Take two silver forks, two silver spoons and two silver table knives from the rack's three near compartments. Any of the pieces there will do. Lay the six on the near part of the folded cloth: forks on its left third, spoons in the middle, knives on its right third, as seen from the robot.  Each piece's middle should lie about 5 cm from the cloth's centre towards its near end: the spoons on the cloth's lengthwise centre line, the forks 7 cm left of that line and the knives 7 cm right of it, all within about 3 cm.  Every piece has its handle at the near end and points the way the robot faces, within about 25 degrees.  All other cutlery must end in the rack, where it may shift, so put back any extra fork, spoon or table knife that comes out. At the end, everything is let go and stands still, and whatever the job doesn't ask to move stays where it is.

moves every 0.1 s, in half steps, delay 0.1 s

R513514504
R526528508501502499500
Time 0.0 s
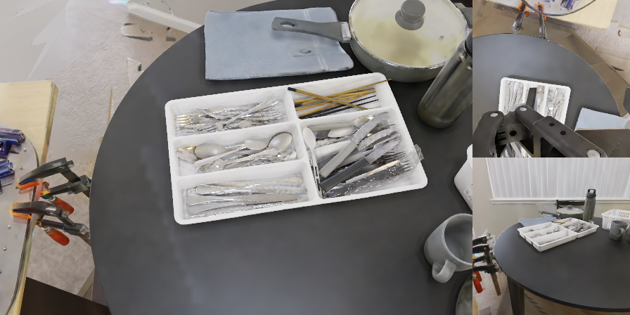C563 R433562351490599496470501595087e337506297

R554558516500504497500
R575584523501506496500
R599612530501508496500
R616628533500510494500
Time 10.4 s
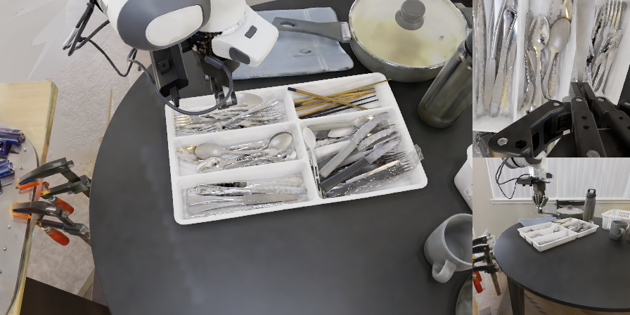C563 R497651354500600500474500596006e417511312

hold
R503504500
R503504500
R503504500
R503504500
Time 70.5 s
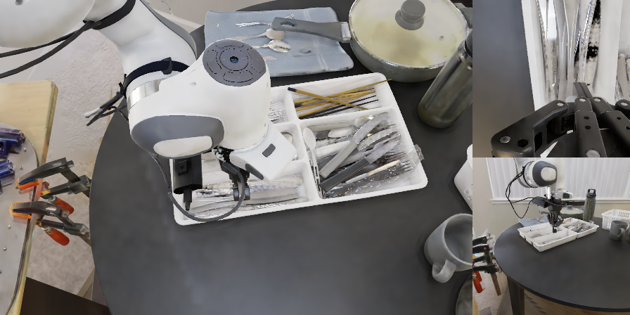C563 R505672323501600500491500600000e430521309

R497526494
R504514496
R511498497
R514488497
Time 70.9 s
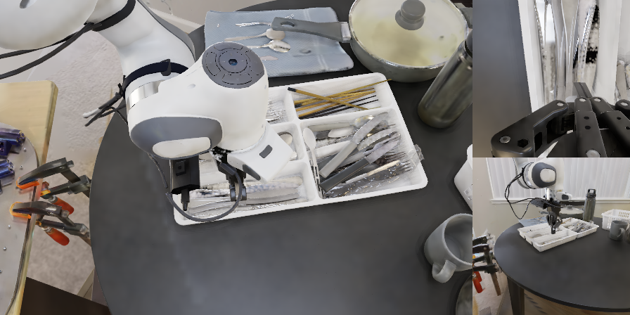C563 R503675323499600500491500600000e431521309

R511488497
R504490499
R499492499
R496494499
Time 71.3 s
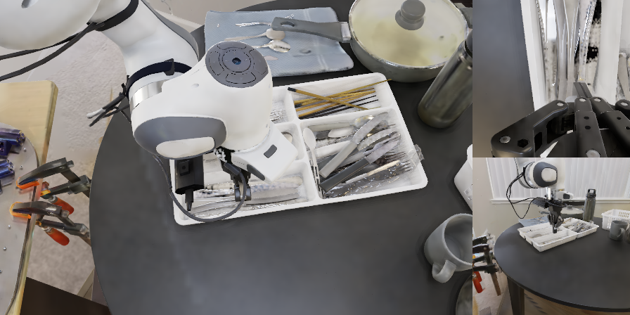C563 R506674322501600500492500600000e431522309

R496494499
R489496500496498499515
R479496502490496499515
R467498502484492499512
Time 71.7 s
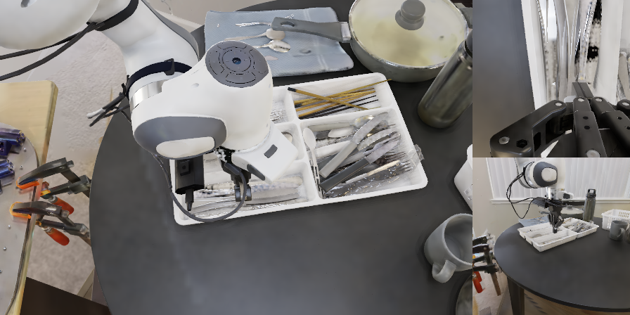C563 R505674322501600499492501600011e430521310

R459498505482492499500
R465498505484494499500
R473496502490496499500
R483496497494496500500
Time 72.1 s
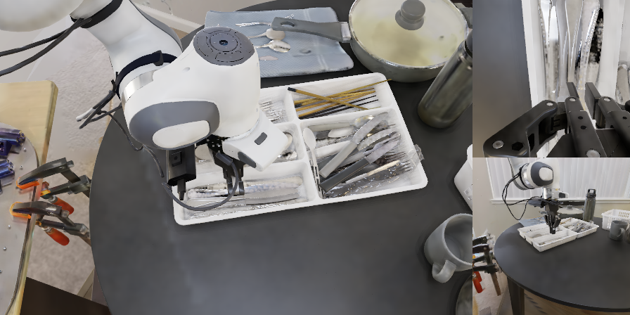C563 R502674323501600491489509599015e429521314

R487496493
R489496492
R489496494
R490496499
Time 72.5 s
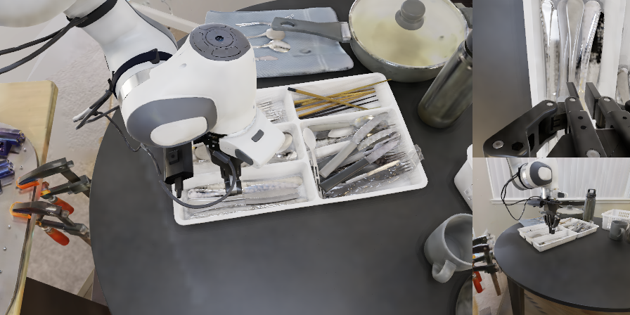C563 R501674322501599490488510599015e428520315

R493496501
R496498501
hold
hold
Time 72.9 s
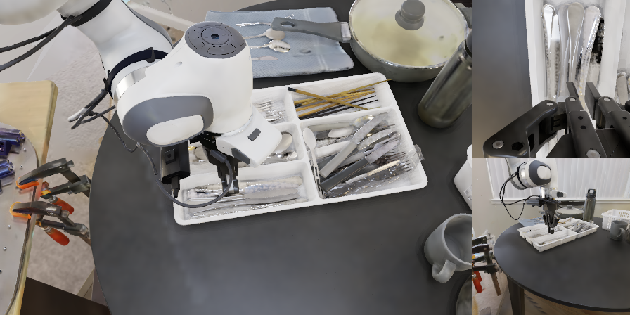C563 R500674323501599490487510599015e428520315

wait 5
R503510500
R504518499
R507536499
R508552497
R510566496
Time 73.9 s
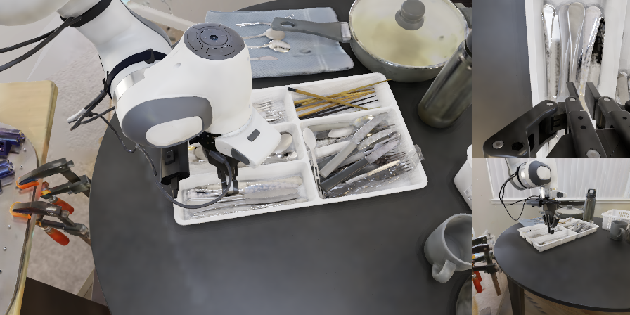C563 R500675322502599490487510599015e428520315

R514572494
R518566496
R520558497
R521548498
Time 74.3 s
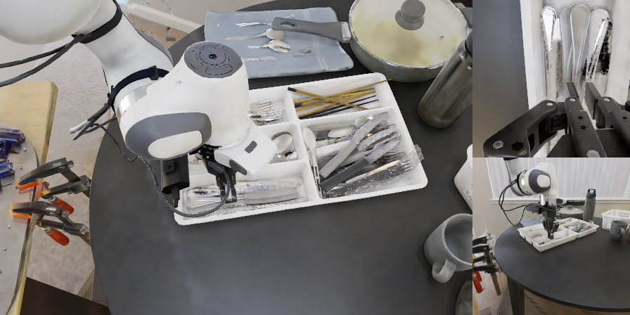C563 R499682322501599490487510599015e432524316

R518540498
R518532498
R516528498
R516524498
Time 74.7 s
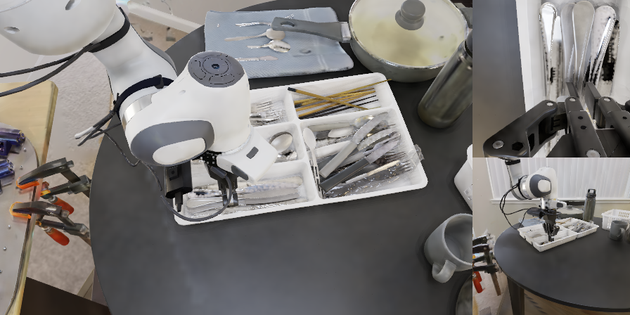C563 R500686321501599490487510599015e435527317

R516522498
R514520500
R514518500
R514516500
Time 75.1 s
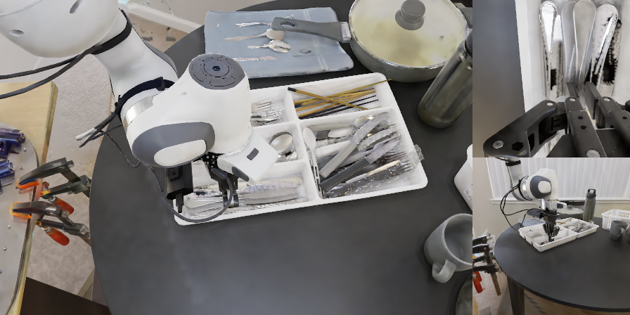C563 R500686321501599490487510599015e435528317

R514516500
R511516500
R508512500
R504508499
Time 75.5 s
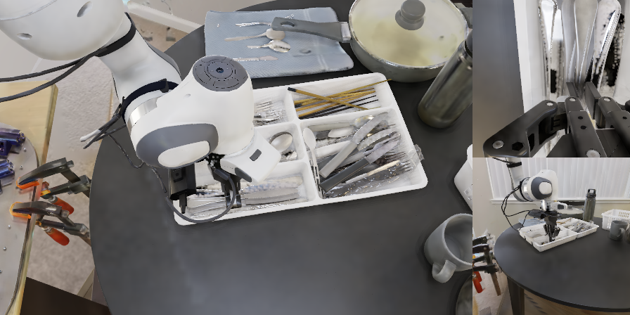C563 R501688321502599489487511599015e436529318

R500508500
R497508500
R497508500
R497508500
R497506500
R497506500
R497506500
R497506500
R497506500
R497506500500500500485
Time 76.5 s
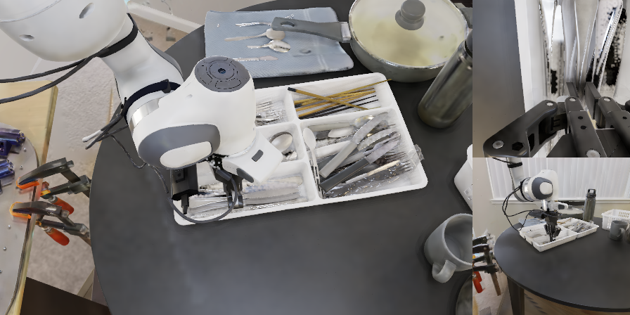C563 R502688321502599490487511599015e436529317

R497506500500500500485
R494508500500500500488
R493508501500500503490
R493508501501500501490
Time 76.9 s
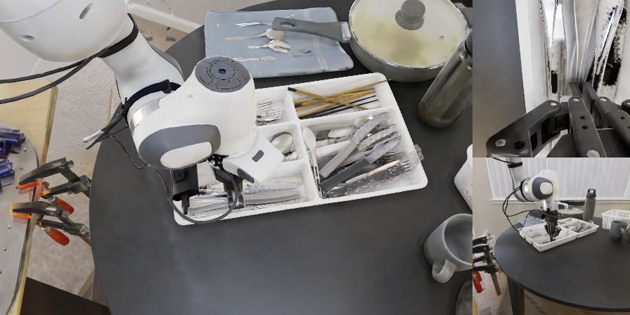C563 R502688321502599490488511599010e436529317

R493508501501500501490
R493502501
R493496501
R492480500
R490466502
R487440502
R483412500
R480380506
R473358510503498503490
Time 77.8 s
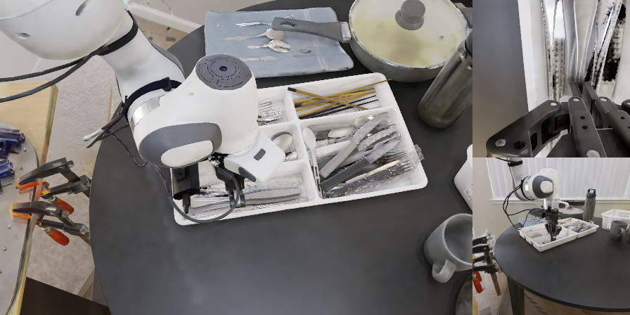C563 R504683321503599490488510599010e434526316

R471342524509498503490
R469336534514496506490
R469348537517496505490
R469364537517494505490
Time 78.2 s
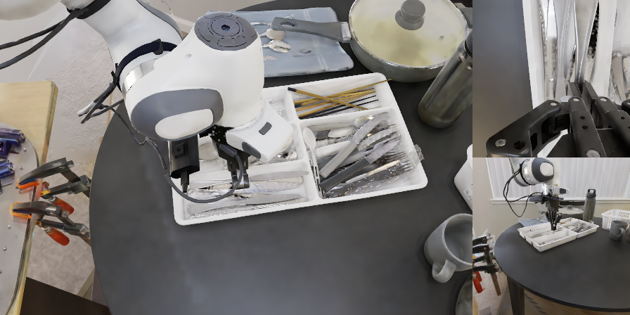C563 R505665326503600494489506599010e425517313

R466400526513494504490
R463430517510494504490
R463456509507494504490
R463470506506494506490
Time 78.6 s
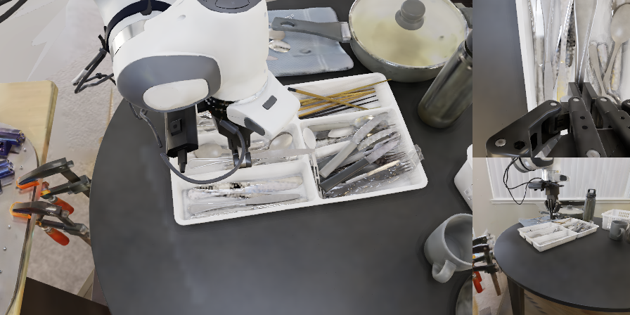C563 R505656328503600498488503599010e419512311

R466474503504494504490
R468474505504496504490
R470472505504496504490
R472472506504496504490
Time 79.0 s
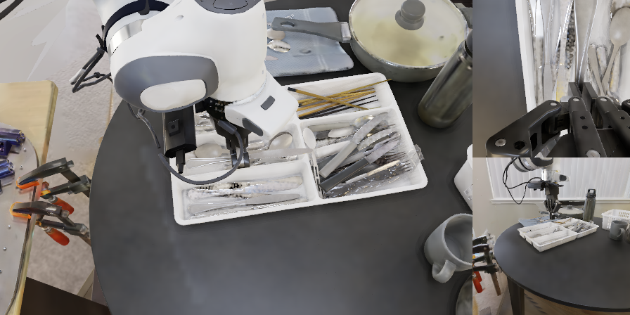C563 R504656328502600498488502599010e418511310

R476472504503496503490
R483474503
R490482502
R496490499
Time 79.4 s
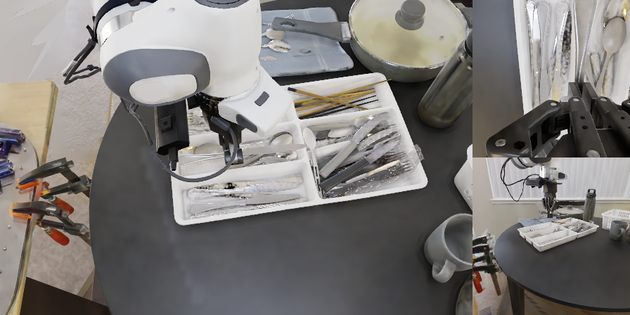C563 R501653329501600500486500599010e416510310

R500500500
R503506500
R506508500
R506506500
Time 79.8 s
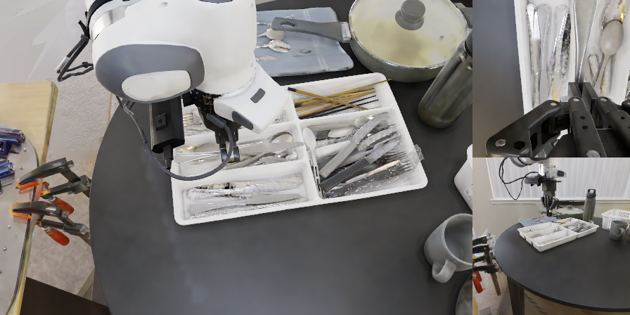C563 R500651329501600500486500599010e414509310

R507506501
R507506501
R507506501
R507506501
R507506501
R508504500
R508502500
R507500501
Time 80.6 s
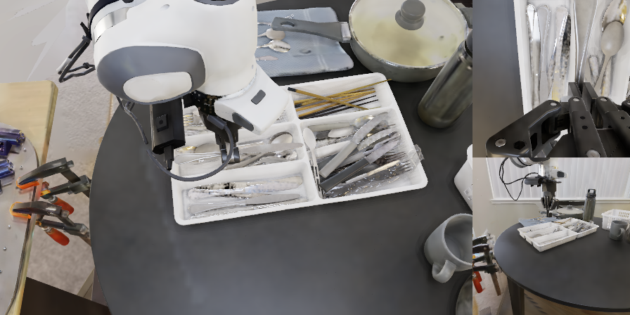C563 R500652329500600500486500599010e414509310

R506500500
hold
hold
hold
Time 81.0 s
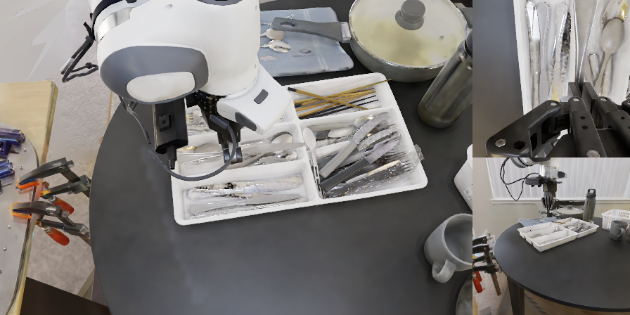C563 R501652329501600500486500599010e415509310

hold
R493506521
R488510547
R475524596501504499490
R466534638500506497490
R459542670501508496490
R456548681499508496490
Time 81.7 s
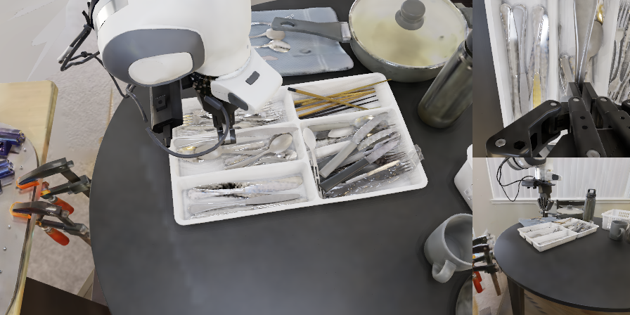C563 R497656345501600501487499599010e416511315

R459550681499508496490
R464550677497508494490
R468552673497508494490
R469552671497508494490
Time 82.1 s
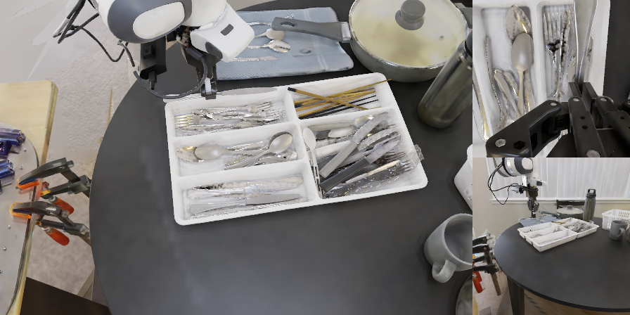C563 R490662370502600501490499599010e418515325

R477564657499508496490
R486574643499506496490
R507582613499504496490
R525586589497504494490
